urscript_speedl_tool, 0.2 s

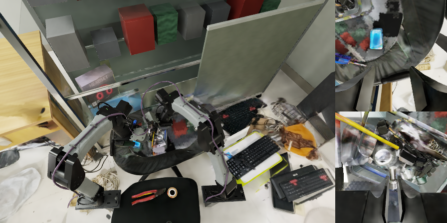R -19 896 486, -43 87 -24, -40 6 91, 13. L -189 845 383, 35 93 -8, -22 0 -98, 56. Camera 1383, 1 83 56, 100 -1 0

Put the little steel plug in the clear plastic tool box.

speedl(in_tool([-0.026, 0.001, 0.040, 0.00, 0.02, -0.03]), a=5) # right
rq_move(255) # right
speedl(in_tool([0.000, 0.000, 0.000, 0.00, 0.00, 0.00]), a=5) # left
rq_move(92) # left
